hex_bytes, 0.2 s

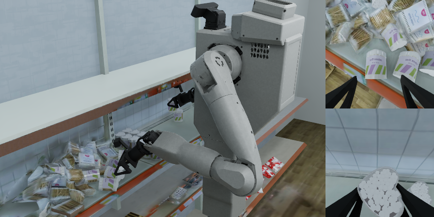R 51 755 2161, -76 44 48, 53 0 85, 50. L -192 815 1470, -72 69 9, 12 -1 99, 76. Camera 913, 0 34 94, 100 0 0

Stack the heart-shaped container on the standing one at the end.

7E185B8137F17FD7FA8327E07C188B8187F680125C
